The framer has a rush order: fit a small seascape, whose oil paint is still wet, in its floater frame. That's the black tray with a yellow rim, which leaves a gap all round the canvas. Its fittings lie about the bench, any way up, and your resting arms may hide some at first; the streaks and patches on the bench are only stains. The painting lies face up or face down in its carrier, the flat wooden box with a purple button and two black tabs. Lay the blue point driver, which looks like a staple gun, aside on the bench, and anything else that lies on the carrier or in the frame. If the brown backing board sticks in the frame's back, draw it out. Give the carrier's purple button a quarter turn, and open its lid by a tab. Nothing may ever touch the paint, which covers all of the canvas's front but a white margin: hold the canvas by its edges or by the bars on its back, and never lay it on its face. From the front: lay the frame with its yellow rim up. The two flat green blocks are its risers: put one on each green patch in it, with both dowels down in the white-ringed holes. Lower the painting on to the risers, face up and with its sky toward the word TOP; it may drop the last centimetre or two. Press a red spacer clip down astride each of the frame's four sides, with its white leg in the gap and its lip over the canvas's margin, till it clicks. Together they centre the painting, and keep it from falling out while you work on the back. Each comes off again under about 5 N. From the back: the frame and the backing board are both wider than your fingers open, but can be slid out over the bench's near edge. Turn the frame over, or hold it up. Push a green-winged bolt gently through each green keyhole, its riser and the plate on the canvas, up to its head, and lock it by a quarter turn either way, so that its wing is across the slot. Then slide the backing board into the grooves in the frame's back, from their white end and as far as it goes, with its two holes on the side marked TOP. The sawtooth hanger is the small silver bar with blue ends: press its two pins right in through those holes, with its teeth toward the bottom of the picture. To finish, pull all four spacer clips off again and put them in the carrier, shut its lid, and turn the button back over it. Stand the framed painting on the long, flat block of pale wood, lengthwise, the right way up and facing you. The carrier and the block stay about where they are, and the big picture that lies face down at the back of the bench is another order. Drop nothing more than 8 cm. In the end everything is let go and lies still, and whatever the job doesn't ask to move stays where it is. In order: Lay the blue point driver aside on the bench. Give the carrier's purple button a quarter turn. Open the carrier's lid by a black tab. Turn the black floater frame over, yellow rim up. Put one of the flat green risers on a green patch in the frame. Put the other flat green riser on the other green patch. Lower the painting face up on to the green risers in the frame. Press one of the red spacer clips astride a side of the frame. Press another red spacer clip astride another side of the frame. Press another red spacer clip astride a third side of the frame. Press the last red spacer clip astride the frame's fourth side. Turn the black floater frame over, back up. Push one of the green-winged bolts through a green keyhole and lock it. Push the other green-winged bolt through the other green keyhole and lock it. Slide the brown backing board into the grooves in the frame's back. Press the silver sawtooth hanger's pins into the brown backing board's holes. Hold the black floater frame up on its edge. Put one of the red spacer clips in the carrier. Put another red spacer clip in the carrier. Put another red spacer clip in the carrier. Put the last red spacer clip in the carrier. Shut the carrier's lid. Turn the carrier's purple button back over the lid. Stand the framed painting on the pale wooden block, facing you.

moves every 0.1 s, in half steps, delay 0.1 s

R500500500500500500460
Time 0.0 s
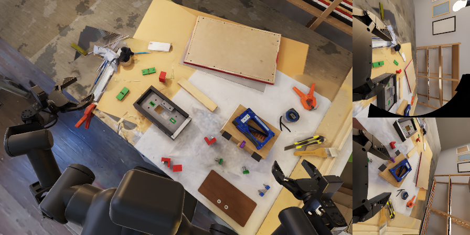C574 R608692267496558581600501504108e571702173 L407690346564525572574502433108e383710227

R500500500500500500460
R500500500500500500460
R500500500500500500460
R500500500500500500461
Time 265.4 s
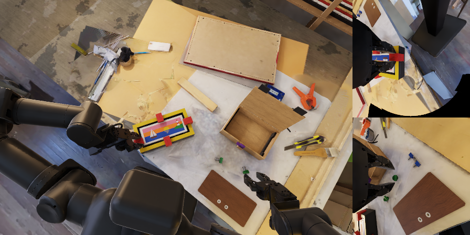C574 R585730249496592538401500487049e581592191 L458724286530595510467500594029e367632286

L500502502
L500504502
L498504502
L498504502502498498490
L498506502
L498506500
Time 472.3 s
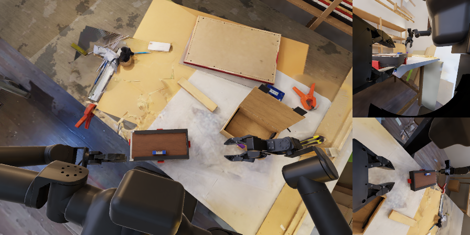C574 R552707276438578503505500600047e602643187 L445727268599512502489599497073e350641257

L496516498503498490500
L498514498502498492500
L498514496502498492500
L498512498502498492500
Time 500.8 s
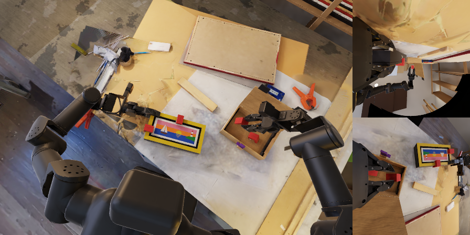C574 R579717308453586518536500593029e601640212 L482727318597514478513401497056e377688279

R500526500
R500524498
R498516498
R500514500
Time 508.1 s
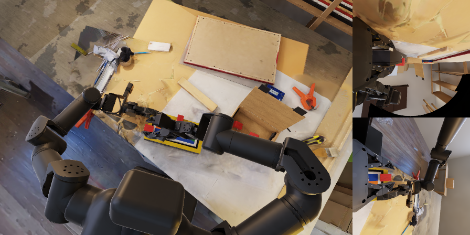C574 R466708301423560519524499597046e582633246 L482727318597514478513401497056e377688279

R500514500
R500514500
R500514500
R500514500
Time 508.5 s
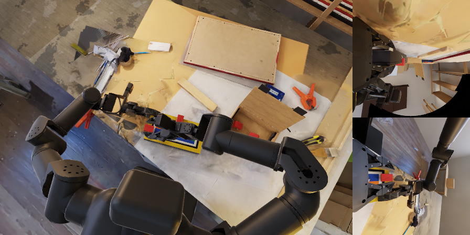C574 R466710301423560519524500597046e582635247 L482727318597514478513401497056e377688279

R500512500
R500510500
R500510502
R500510502
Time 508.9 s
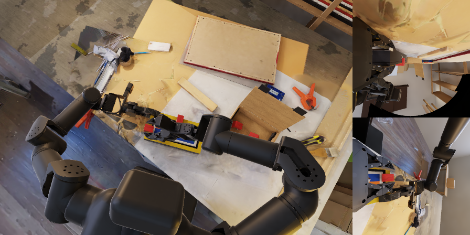C574 R466712301423560519524500597046e582636247 L482727318597514478513401497056e377688279

R500510500
R500508500
R500508500
R500508500
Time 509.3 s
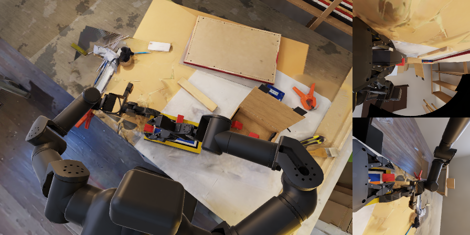C574 R466714301423560519524500597046e582637247 L482727318597514478513401497056e377688279

R500508500
R500508500
R500510500
R500510500
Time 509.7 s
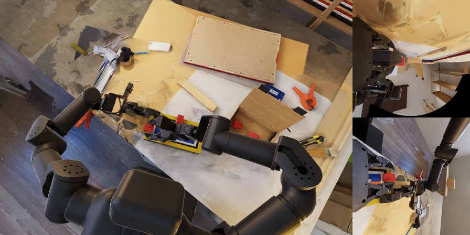C574 R466715301423560519524500597046e582637248 L482727318597514478513401497056e377688279

R500508500
R500504500498500500460
R500502502498500500460
R500500500500500500465
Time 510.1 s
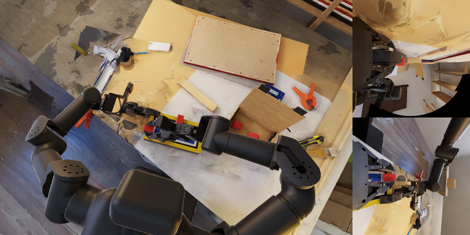C574 R466716301423560519524500597033e582638248 L482727318597514478513401497056e377688279

R500500500502500500472
R500500502500500500472
R500500502500500500472
hold
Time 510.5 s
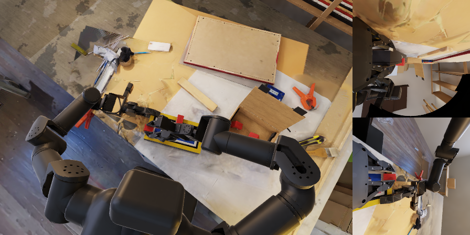C574 R466716301423561519524501597029e582638248 L482727318597514478513401497056e377688279

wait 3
R502492500
R502484500
R504470500
R506460500
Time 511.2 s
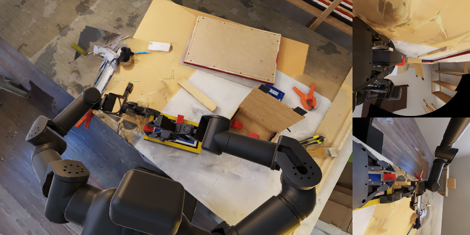C574 R466713301423561519524501597029e582635247 L482727318597514478513401497056e377688279

R506432500
R506408498
R504392502
R502390504
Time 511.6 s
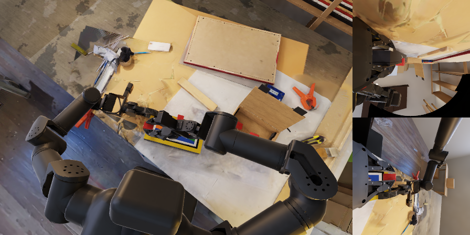C574 R467700300423561518524502597029e583629244 L482727318597514478513401497056e377688279

R500432504
R500476502
hold
hold
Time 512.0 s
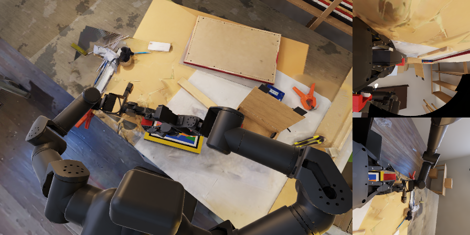C574 R467689301423561519524500597029e584623240 L482727318597514478513401497056e377688279

hold
R517502511500504500490e506500492
R564506542502512498490e518498475
R627508582504524496490e533496450
R692512604506534494490e547498425
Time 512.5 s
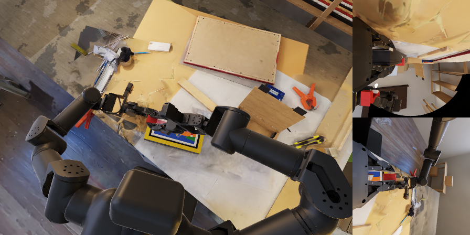C574 R476690306424561524529499596029e587623237 L482727318597514478513401497056e377688279

R747516599506540494490e552504405
R786524575504544494490e553514389
R802534540502546496490e547526383
R793546496500544500490e539538380
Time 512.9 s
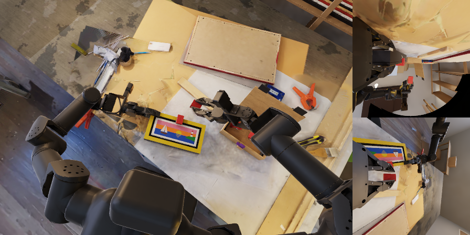C574 R535696324438563548557494582029e597626215 L482727318597514478513401497056e377688279

R765562456496540502490e529548386
R721572431494534504490e518552399
R667570424494526506490e509550418
R614562433496518506490e504542438
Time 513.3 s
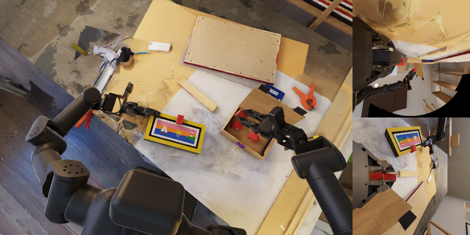C574 R581710312450564558575498567029e602634196 L482727318597514478513401497056e377688279

R563538458498510504490e500528464
R523514483e501512486
R504500498
hold
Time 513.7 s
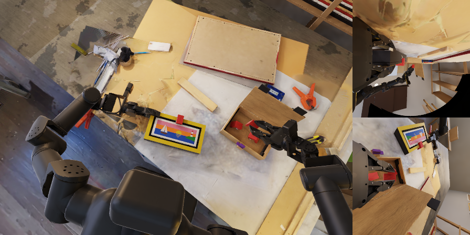C574 R589715306451564559577500563029e602639189 L482727318597514478513401497056e377688279

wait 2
R500510502
R500520500
R502528498
R502526498
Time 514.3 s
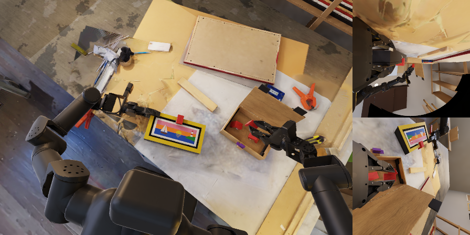C574 R589717306451563560577500564029e602639190 L482727318597514478513401497056e377688279

R500526498
R500518498
R500516498
R502516500
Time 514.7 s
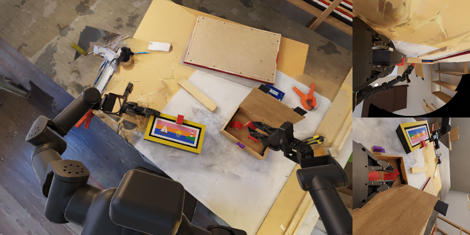C574 R589721306451564560577500563029e602639193 L482727318597514478513401497056e377688279

R502518498
R502516498
R502514500
R500512500
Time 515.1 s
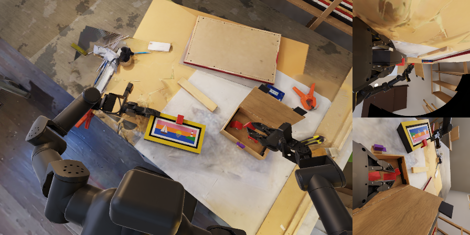C574 R589724306451564560577500563029e603639194 L482727318597514478513401497056e377688279

R500510500
R502508502
R502508502
R502508502
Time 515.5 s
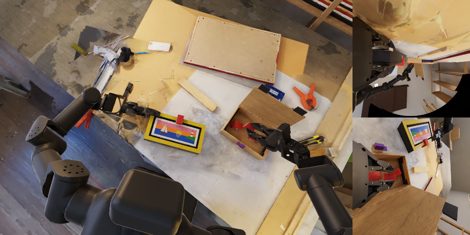C574 R589726306451564559577500563029e603639195 L482727318597514478513401497056e377688279

R500506500
R500506500
R500506502
R502508502
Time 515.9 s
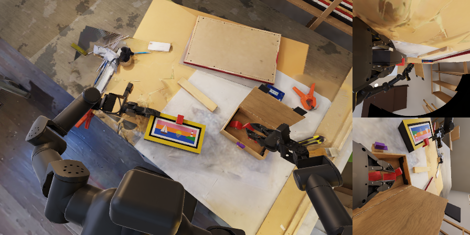C574 R589727306451564559577500563029e603639196 L482727318597514478513401497056e377688279

R502508502
R500508500
R500506500
R500506502
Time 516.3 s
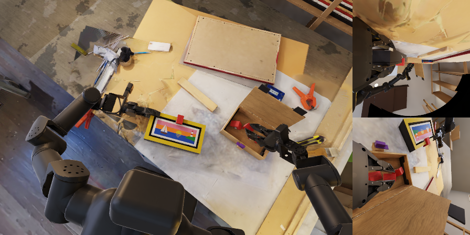C574 R589729306451564559577500563029e603640197 L482727318597514478513401497056e377688279

R502504502
R502502502500500500514
R502498502500500500514
R500498502500500500511
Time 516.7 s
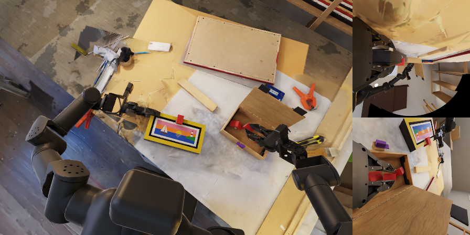C574 R589729306451564559577500563034e603640198 L482727318597514478513401497056e377688279

R500498502500500500505
hold
hold
hold
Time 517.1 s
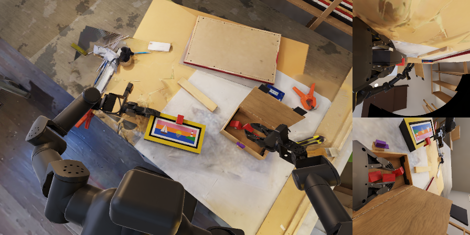C574 R589729306451564559577500563042e603639197 L482727318597514478513401497056e377688279

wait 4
R500486500
R500470500
R500450500
R500438500
R500458502
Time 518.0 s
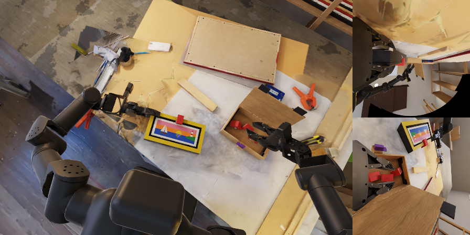C574 R589721306451564559577501563042e603639194 L482727318597514478513401497056e377688279

R500484502
R500502496
R498504496
R498504498
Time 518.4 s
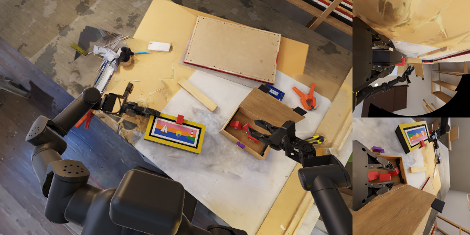C574 R589718307451564559577500563042e602638192 L482727318597514478513401497057e377688279

R500504498
R500504498
R500504498
R500504498
R500504498
R500504498
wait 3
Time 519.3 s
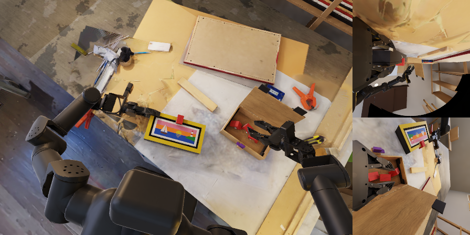C574 R589719306451564559577500563042e602638192 L482727318597514478513401497057e377688279

R496496506e500498500
R479486521504504502500e500492506
R455470541508510506500e499482516
R435462552508512508500e499474524
R419458555506514508500e496468532
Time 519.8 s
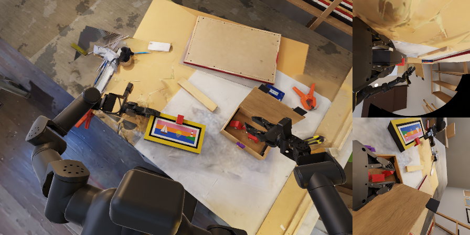C574 R582714314454559566582501557042e602635195 L482727318597514478513401497057e377688279

R409464551501516510500e494464536
R404474538495518510500e492462540
R405488520490518507500e490458539
R406498500486518503500e486456539
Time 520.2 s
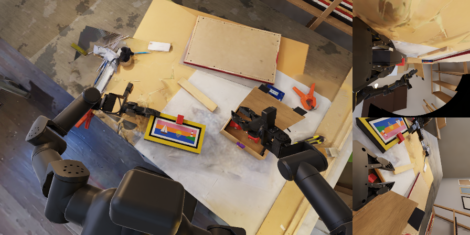C574 R564709323461558571590508543042e600628202 L482727318597514478513401497057e377688279

R415514483482518501500e484458537
R426526463478516499500e484462533
R443532454476516495500e484466529
R455530451478512493500e484472525
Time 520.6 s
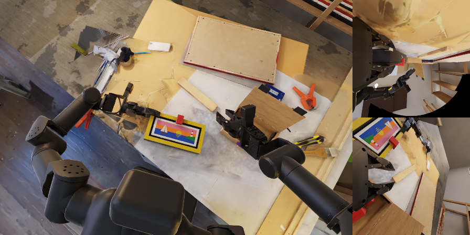C574 R551714317473569567596512527042e598621209 L482727318597514478513401497057e377688279

R466522458484506493500e489478517
R480512473490502495500e493486510
R491504487e498494504
R496500498
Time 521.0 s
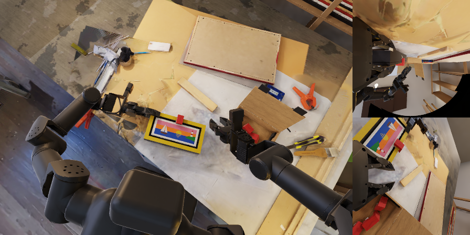C574 R547717311477575562597511522042e596617212 L482727318597514478513401497057e377688279

R496498500
R496498500
hold
R496498500
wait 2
R496496506502502500500e498500504
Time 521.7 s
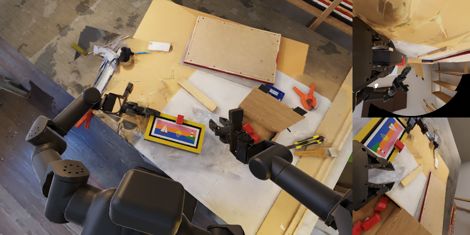C574 R547717311477575562597511523042e595617213 L482727318597514478513401497057e377688279

R485486523504508500500e493496524
R463476544504514500500e481490549
R440472557504518500500e471490574
R419476555502522502500e461494590
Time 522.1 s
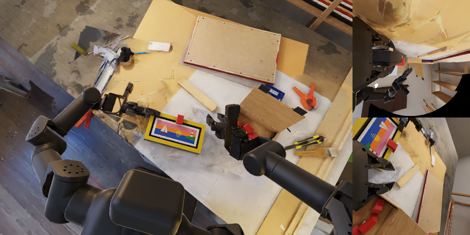C574 R542713318483574565599510514042e593616219 L482727318597514478513401497057e377688279

R401486542496526504500e452504599
R387498521490526505500e446514601
R378508497486524507500e442522597
R381518473482522507500e441528587
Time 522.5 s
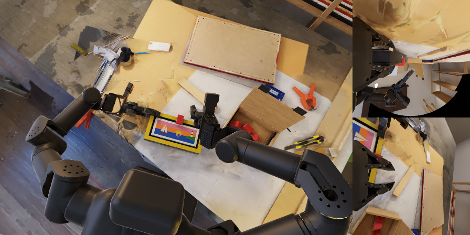C574 R524711324496577564599512492042e583617238 L482727318597514478513401497057e377688279

R394520458478518507500e448530571
R416518457480514505500e457526552
R447508475490508503500e474518531
R477504491e491508511
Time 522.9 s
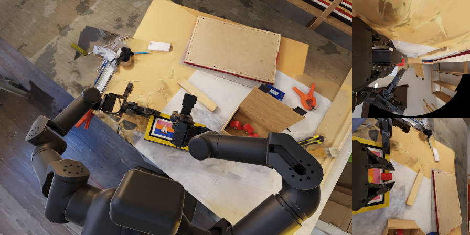C574 R506715317502585552596513477042e573621251 L482727318597514478513401497057e377688279

R496502498
hold
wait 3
R500504500
R502510500
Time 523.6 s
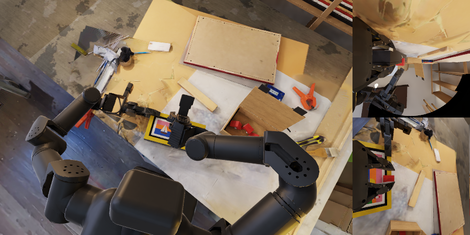C574 R504715316501586552596513476042e572622253 L482727318597514478513401497057e377688279

R502512498
R500512498
R500510498
R500510498
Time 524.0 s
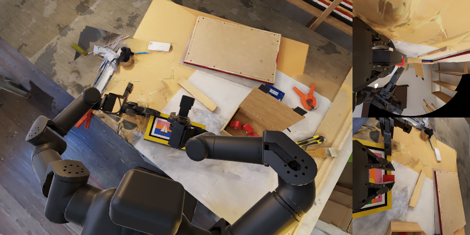C574 R504717316501586552596513476042e572623253 L482727318597514478513401497057e377688279

R500508498
R500508498
R500508500
R500508500
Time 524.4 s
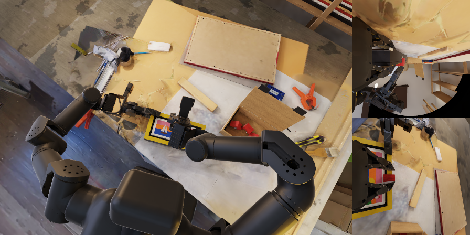C574 R505719315501586552596513476042e572624253 L482727318597514478513401497057e377688279

R500508500e506512500
R500508500e506512500
R500508500
R502506502
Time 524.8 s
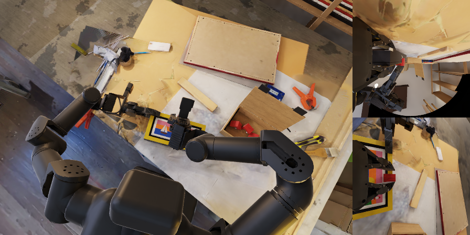C574 R504720315501586552596513476042e572626254 L482727318597514478513401497057e377688279

R502506502
R502506500
R500504500500500502460
R500502500500500502460
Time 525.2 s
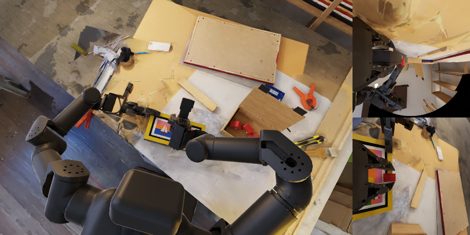C574 R505721315501586552596513476036e573627254 L482727318597514478513401497057e377688279

R502500500500500500469
R502500500500500500472
R502500500500500500472
R502500502500500500472
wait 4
R502494500
R502486500
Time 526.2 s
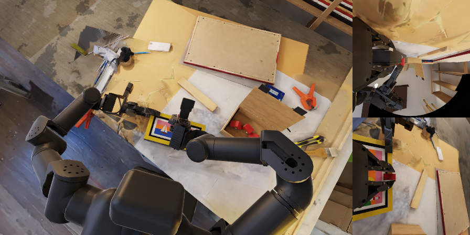C574 R505721315500586552596514476029e573627253 L482727318597514478513401497057e377688279

R504478500
R502474500
R504450500
R506430498
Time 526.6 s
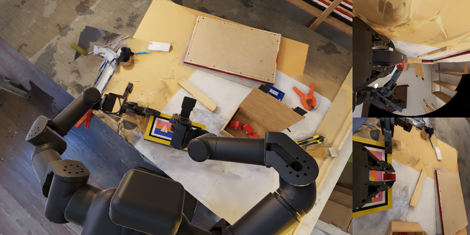C574 R506716315501586551596514475029e574624251 L482727318597514478513401497057e377688279

R502448502
R500480504
hold
hold
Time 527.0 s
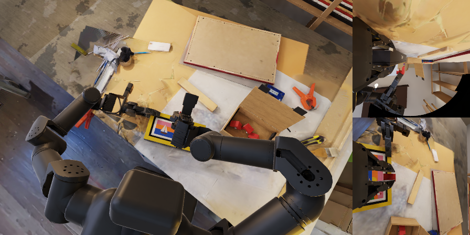C574 R506710315500586552596514476029e576621248 L482727318597514478513401497057e377688279

R518498505502502498490e504498494
R571500520506512492490e519496479
R640500536513526487490e539496458
R702498538515536483490e554498437
R745498525517544479490e563502418
